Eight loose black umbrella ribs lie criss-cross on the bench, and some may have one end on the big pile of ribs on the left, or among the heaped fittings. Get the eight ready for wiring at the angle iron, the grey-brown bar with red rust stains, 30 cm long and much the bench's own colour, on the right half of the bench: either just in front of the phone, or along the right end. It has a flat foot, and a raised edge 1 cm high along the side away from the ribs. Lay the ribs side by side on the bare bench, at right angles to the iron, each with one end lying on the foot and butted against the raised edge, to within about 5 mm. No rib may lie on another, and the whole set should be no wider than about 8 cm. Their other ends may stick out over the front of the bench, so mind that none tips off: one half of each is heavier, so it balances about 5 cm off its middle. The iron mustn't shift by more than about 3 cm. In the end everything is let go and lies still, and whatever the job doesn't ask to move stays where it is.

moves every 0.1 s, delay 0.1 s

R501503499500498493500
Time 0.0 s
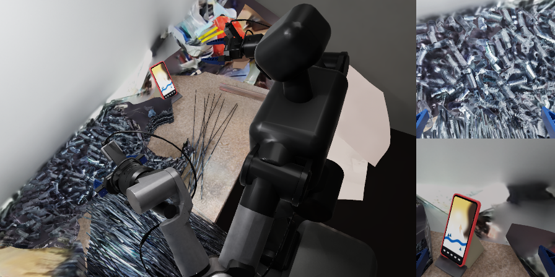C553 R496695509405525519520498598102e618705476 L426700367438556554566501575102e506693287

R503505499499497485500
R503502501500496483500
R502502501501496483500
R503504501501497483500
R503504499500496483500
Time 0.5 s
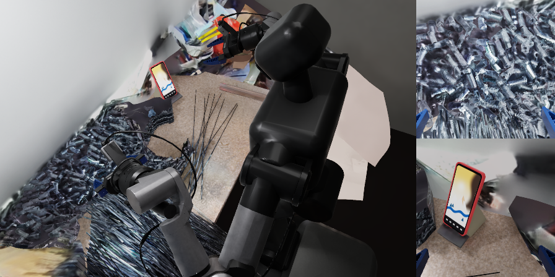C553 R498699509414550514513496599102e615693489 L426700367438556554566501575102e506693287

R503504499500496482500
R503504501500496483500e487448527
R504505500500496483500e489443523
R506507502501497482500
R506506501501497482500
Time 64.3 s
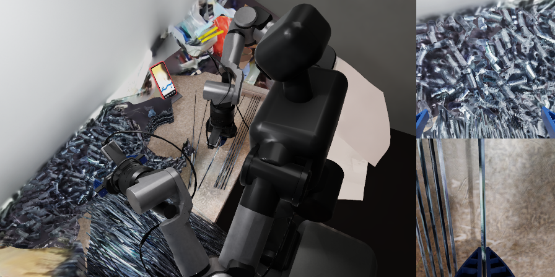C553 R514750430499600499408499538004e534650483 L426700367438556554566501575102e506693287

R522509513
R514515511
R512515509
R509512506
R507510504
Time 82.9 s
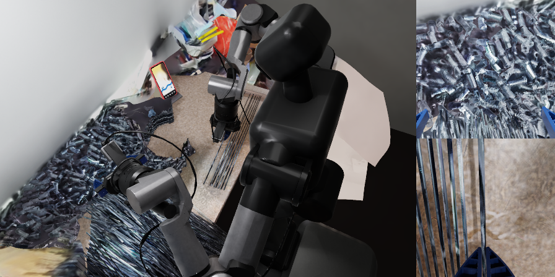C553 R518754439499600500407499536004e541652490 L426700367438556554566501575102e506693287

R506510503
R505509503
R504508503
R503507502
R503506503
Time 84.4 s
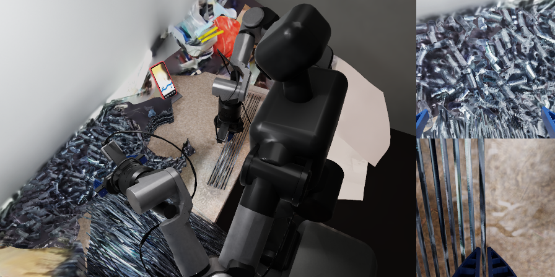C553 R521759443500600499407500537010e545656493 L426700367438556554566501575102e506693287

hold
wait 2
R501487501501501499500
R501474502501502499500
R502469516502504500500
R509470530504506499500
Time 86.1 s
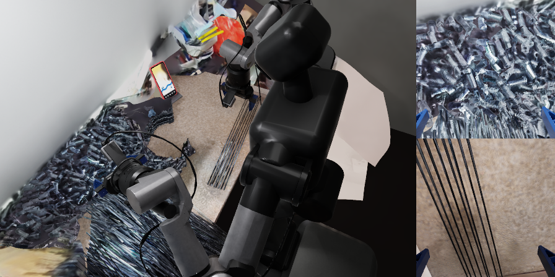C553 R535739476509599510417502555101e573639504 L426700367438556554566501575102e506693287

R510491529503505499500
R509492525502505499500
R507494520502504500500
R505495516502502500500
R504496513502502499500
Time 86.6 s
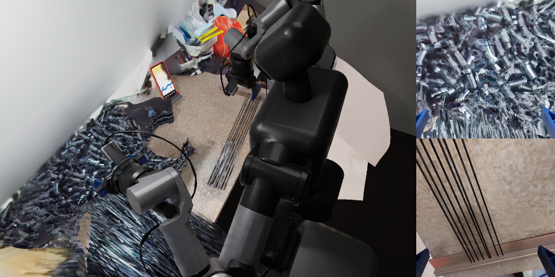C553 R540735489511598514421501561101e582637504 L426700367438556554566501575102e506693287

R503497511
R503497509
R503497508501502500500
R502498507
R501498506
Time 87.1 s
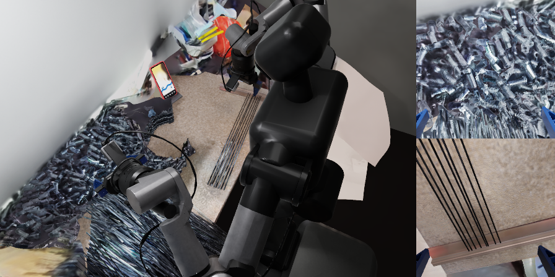C553 R541733493513598515422500563101e585637504 L426700367438556554566501575102e506693287

R502498507501501500500
R502498506
R501499504
R500499502
hold
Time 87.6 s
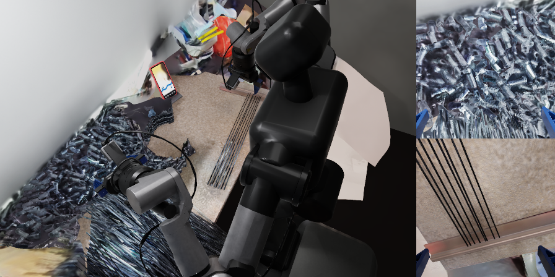C553 R542733495513598516423500564101e586636504 L426700367438556554566501575102e506693287

hold
hold
hold
hold
hold
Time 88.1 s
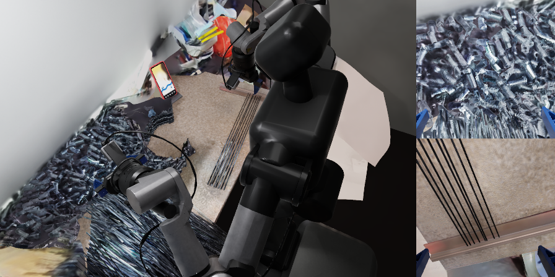C553 R542733495513598516423500564101e586636504 L426700367438556554566501575102e506693287

hold
hold
hold
hold
hold
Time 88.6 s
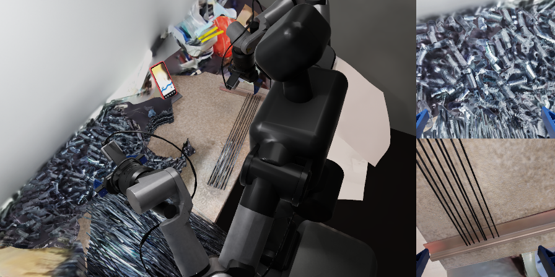C553 R542733495513598516423500564101e586636504 L426700367438556554566501575102e506693287

hold
hold
hold
hold
hold
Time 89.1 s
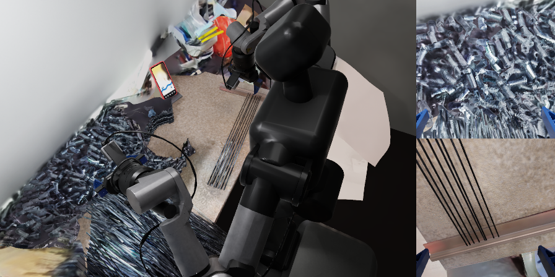C553 R542733495513598516423500564101e586636504 L426700367438556554566501575102e506693287

done
